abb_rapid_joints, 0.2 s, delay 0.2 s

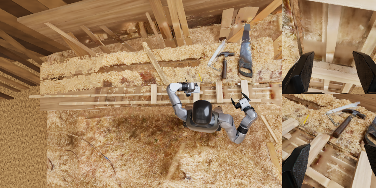R joints 28 -23 -57 -50 29 43 68, 169 -217 196, 76 49 -42, 56 -83 4, 71. L joints -99 46 -102 -19 -93 76 5, 192 132 69, -5 20 -98, -99 -16 2, 52. Camera 5 4 1690, 9 30 -95, 10 -95 -30
T_ROB_R: MoveAbsJ [27.6,-22.7,-56.5,-50.2,28.5,43.3,67.9], vmax, fine, tool0;
T_ROB_R: g_MoveTo 70.7;
T_ROB_L: MoveAbsJ [-98.9,45.7,-102.2,-19.0,-92.7,76.1,4.6], vmax, fine, tool0;
T_ROB_L: g_MoveTo 52.0;

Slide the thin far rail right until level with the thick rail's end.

T_ROB_R: MoveAbsJ [29.3,-27.1,-49.1,-55.8,28.6,45.4,60.9], vmax, fine, tool0;
T_ROB_R: g_MoveTo 69.3;
T_ROB_L: MoveAbsJ [-102.4,57.5,-101.4,-28.2,-92.2,73.6,4.1], vmax, fine, tool0;
T_ROB_L: g_MoveTo 52.5;
